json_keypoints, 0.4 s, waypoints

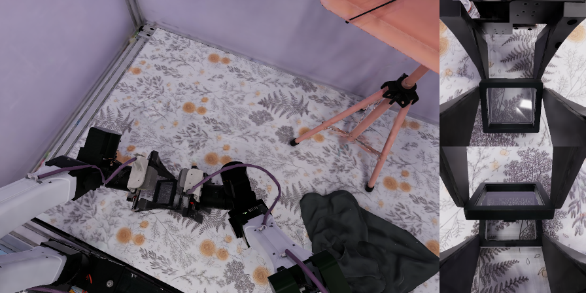R 258 160 20, -25 92 -31, 96 27 0, 70. L 252 187 67, 25 -88 -40, -96 -27 0, 71. Camera 152 1 760, 35 16 -92, 41 -91 0
{"right": {"points": [288.5, 50.3, 56.8, 214.7, 148.4, 20.1, 301.6, 172.5, 20.3]}, "left": {"points": [222.1, 293.0, 114.8, 208.3, 174.9, 66.8, 295.4, 199.5, 66.7]}}

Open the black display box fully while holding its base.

{"right": {"points": [287.3, 48.8, 55.6, 219.0, 148.2, 18.5, 293.8, 169.0, 18.1]}, "left": {"points": [214.0, 322.7, 128.7, 202.7, 205.1, 80.3, 286.6, 229.2, 80.9]}}
